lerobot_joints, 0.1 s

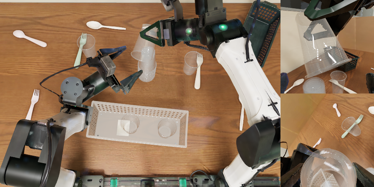R joints 17 105 100 -39 -52 8, 415 5 307, 20 88 -44, 61 -46 -65, 54. L joints -12 94 30 78 46 -9, 353 57 254, 52 -84 16, -85 -53 -1, 90. Camera 25 35 904, 33 -1 -94, 0 -100 1
{"right_j1.pos": 17.0, "right_j2.pos": 105.1, "right_j3.pos": 100.0, "right_j4.pos": -39.1, "right_j5.pos": -52.0, "right_j6.pos": 7.6, "right_grip.pos": 59, "left_j1.pos": -12.4, "left_j2.pos": 93.5, "left_j3.pos": 30.0, "left_j4.pos": 77.9, "left_j5.pos": 46.0, "left_j6.pos": -9.3, "left_grip.pos": 98}

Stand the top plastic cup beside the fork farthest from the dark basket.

{"right_j1.pos": 15.5, "right_j2.pos": 106.1, "right_j3.pos": 102.6, "right_j4.pos": -41.3, "right_j5.pos": -54.1, "right_j6.pos": 16.3, "right_grip.pos": 58, "left_j1.pos": -14.9, "left_j2.pos": 84.9, "left_j3.pos": 28.4, "left_j4.pos": 74.8, "left_j5.pos": 37.1, "left_j6.pos": -10.5, "left_grip.pos": 99}
